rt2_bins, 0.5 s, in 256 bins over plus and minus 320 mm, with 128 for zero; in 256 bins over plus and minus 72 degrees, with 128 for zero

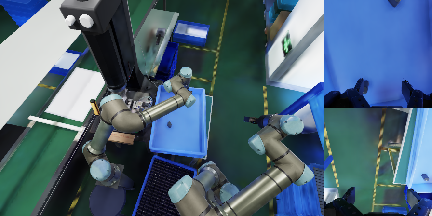R 381 -456 431, 49 0 -87, 2 100 1, 88. L 642 -41 187, 8 -1 -100, 13 99 0, 68. Camera -110 -15 1270, 50 9 -86, 18 -98 0

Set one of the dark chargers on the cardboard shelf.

0 128 128 128 128 128 128 0 156 105 116 129 135 127 60
